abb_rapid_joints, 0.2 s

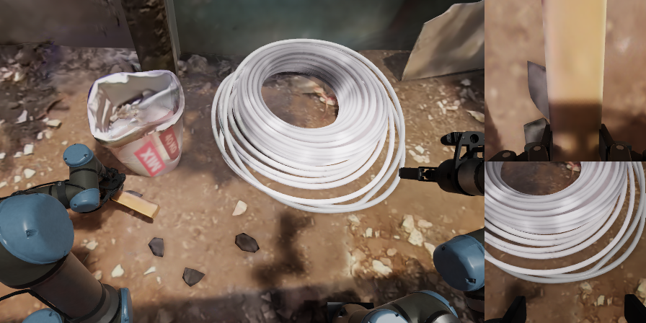R joints -72 -55 -111 -79 83 16, 376 -499 575, 46 -1 -89, -1 -100 1, 88. L joints -73 -108 -129 -33 90 128, 461 437 136, -2 -2 -100, -93 37 1, 42. Camera 56 8 1223, 46 -7 -89, 0 -100 7
T_ROB_R: MoveAbsJ [-72.4,-54.9,-110.7,-79.0,82.7,16.0], vmax, fine, tool0;
T_ROB_R: g_MoveTo 87.6;
T_ROB_L: MoveAbsJ [-73.1,-107.7,-129.3,-32.9,89.7,128.2], vmax, fine, tool0;
T_ROB_L: g_MoveTo 42.2;

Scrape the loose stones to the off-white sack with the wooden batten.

T_ROB_L: MoveAbsJ [-80.0,-102.7,-131.5,-35.6,90.2,115.2], vmax, fine, tool0;
T_ROB_L: g_MoveTo 1.7;
